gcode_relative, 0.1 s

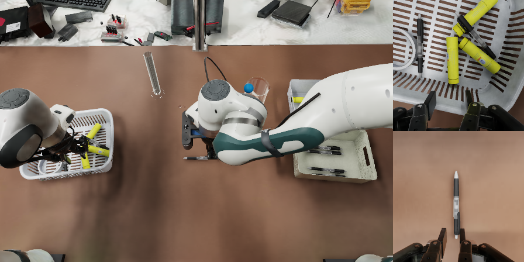R 396 -31 81, 0 0 -100, 100 1 0, 21. L 350 430 112, 0 0 -100, 41 -91 0, 46. Camera 8 -1 937, 48 2 -88, 2 -100 -2

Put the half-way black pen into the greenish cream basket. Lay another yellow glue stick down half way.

T1 G91 G1 X0.3 Y9.0 Z-12.1 A0.0 B0.0 C0.0 S26.5
T2 G91 G1 X10.5 Y4.8 Z-17.5 A0.0 B0.0 C0.0 S39.1
